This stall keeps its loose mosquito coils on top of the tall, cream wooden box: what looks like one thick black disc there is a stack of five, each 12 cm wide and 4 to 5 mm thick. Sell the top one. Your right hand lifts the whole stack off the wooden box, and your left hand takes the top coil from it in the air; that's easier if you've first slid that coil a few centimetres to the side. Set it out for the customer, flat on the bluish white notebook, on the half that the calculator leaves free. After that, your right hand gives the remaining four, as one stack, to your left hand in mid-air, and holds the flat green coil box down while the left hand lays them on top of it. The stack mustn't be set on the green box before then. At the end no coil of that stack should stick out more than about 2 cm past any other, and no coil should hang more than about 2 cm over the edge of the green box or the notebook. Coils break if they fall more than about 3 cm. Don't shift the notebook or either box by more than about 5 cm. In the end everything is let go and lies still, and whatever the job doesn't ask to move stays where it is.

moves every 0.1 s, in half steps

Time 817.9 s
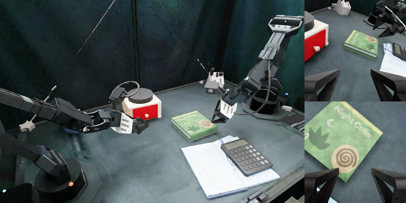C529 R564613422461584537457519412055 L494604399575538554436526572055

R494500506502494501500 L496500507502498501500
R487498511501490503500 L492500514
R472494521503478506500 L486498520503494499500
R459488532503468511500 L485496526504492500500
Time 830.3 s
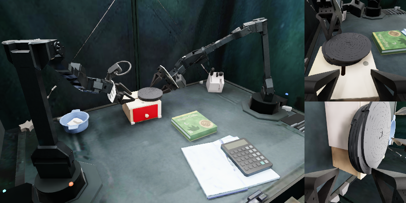C529 R505607472426559467554581523055 L481600445586540532467495594055

R498502455501490498500 L534470448538492474495
R498502464500490500500 L543472446539490476495
R499502478500494500500 L543474444540488482495
R500502488 L542476443542486487500
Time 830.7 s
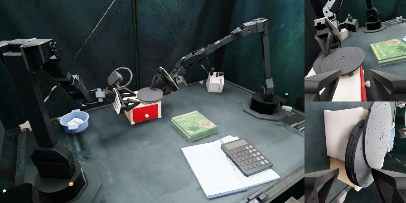C529 R505607467428559464554581525055 L488597436587521544461475589050

R499502490 L540478442543486493500
R500500493 L541480445541488496500
R501492494 L538482446540488502495
R502486497 L537482447539488504495
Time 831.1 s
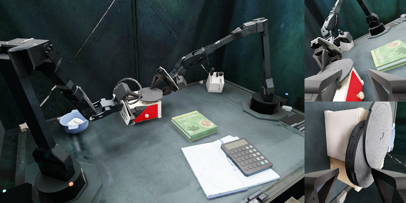C529 R505607467428559464554581525055 L495595426584509554456451576046

R504482498498494503500 L535484446539490508500
R504482498492490507500 L533486447538490510500
R503486499485482514495 L534486448538492515500
R504492505476478521495 L533486450538492515500
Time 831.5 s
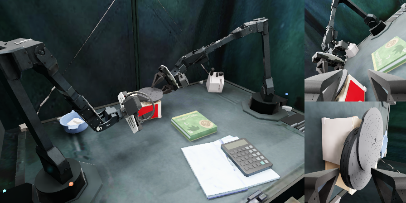C529 R506604465429553454546585525052 L502593416581503559460429558045

R504502505472478525494 L533488450534494517495
R504506505471482527500 L533488450534494517495
R506508501471486530495 L533488450533494519495
R507510500470488531500 L533488450533494519500
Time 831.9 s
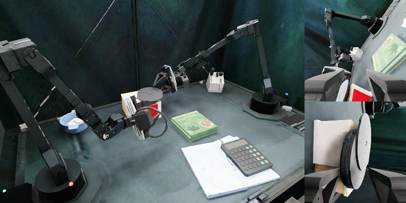C529 R507602465427530439526595516046 L508592407579500561470412538039

R506512501471492534500 L533488450532492521500
R508512502473496535500 L533488450532492521500
R507514504481500521500 L522490469519494511500
R505510503488502514500 L521488475516494509500
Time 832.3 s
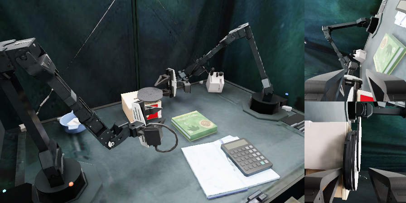C529 R507602465425508434507600505045 L512591399577499564482404520038

R504512505492502509500 L522486478516494512500
R505512503492502509500 L530486469516496512500
R505514503494502506500 L522488478510498506500
R504514505 L518490485509496505494
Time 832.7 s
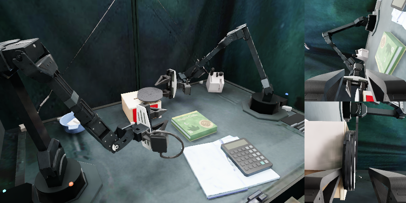C529 R507602465425502434500600502045 L515590395575500566491401510037

R504516505 L517490487507496504494
R504516505 L519490483507498504500
R505514503 L518488485505498503500
R504514505 L516488488506498501500
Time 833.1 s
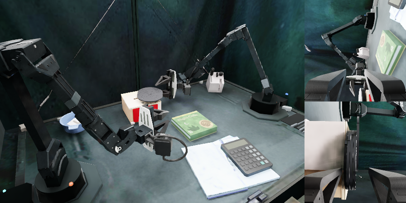C529 R507603465424501435501600502045 L516590393574501568496400506033

R503512502 L516488488506498501500
R501508503 L516490488505498503500
L515490490
L511490493
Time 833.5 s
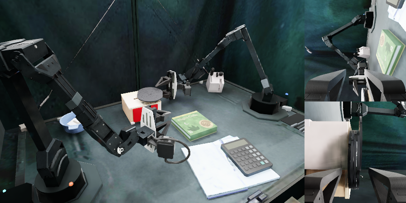C529 R508604466424502435501600501045 L517590392573501569499400503033

L509492496
L509490496
L511490497
L511490497
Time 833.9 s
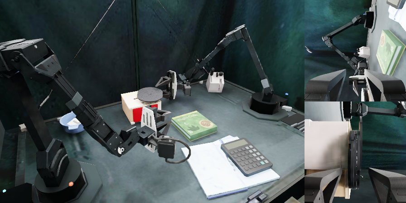C529 R508604466424502435501600501045 L518589392572501569499400503033

L508492498
L504496498
hold
hold
hold
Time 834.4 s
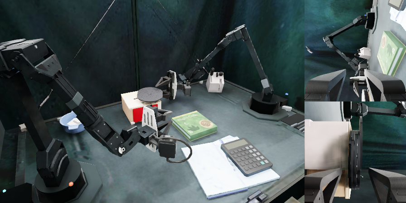C529 R508604466424502435501600501045 L518589391573500569498400503033

R500498500500500500460
R500500500498500499460
R500498500498500499468
R500500500500500500483
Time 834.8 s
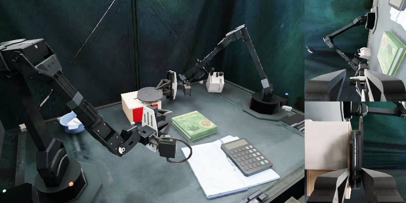C529 R508604466424502435501600501017 L518589391573500569498400503033

R500498500500500500483
R501500498500500500483
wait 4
R500490500 L506500494503500502500
R500484500 L509500492504500505500
R505468491498502499490 L514500487506498506500
R509452484497504501490 L514500487505498507500
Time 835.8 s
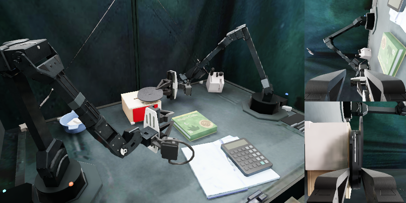C529 R509603466423502436503600500017 L520589390572500569500400500033

R524450463495508501490 L509500492
R536456442489512503490 L505502496
R530468443492510502490
R533476443494512503490
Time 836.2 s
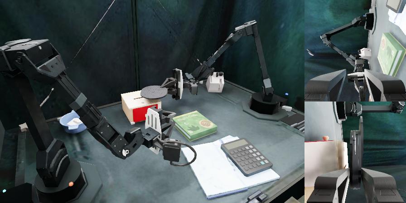C529 R514598458419500441504600495017 L521589389572501569501400500033

R541480441494514503490
R544482440495514501490
R546484432496512502490
R548484433499512502490
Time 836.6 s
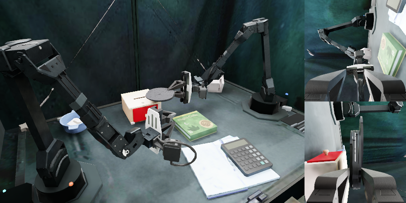C529 R522597448414499449503600492017 L521589389572501569501400500033

R547488435499510502490
R547488435501508503490
R549490434503508502490
R548490436503506502490
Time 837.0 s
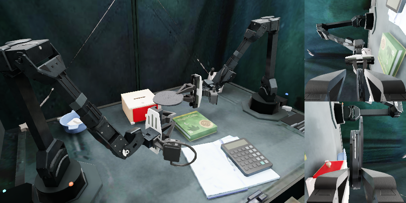C529 R530596437411499453503600494017 L521589389572501569502400499033

R549488434503504502490
R548492436503502502490
R547492437503502502490
R548492436505500503490
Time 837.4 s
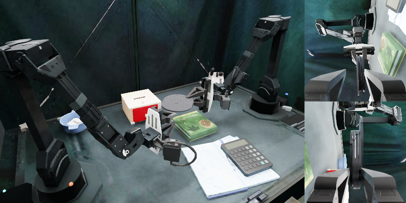C529 R538595426411500455502600497017 L521589389572501569502400499033

R548494436506500501490
R542494443506498501490
R535494455 L506498506
R529496466 L514498512
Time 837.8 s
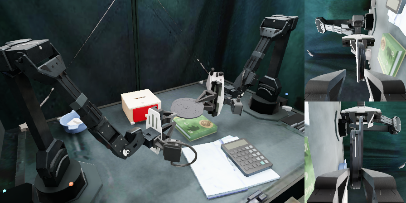C529 R545595417411502455502600500017 L522589389573501569502400499033

R516498479 L518500522
R509498484 L519500527
R501496494 L517500526
R502496497 L513500521
